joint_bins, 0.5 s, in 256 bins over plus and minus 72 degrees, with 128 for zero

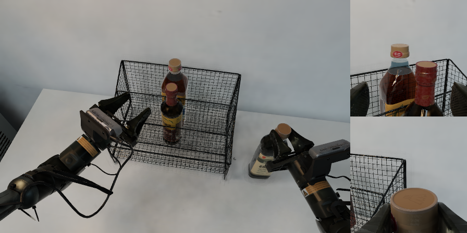R joints -7 83 -30 -37 -55 22, 396 -228 247, 91 41 -1, 41 -91 -1, 33. L joints -13 85 -38 28 -53 -23, 399 125 289, 83 -55 8, -55 -83 0, 65. Camera 23 -25 781, 58 8 -81, 14 -99 0

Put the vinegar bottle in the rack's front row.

143 102 123 143 161 127 0 133 108 141 111 137 140 169
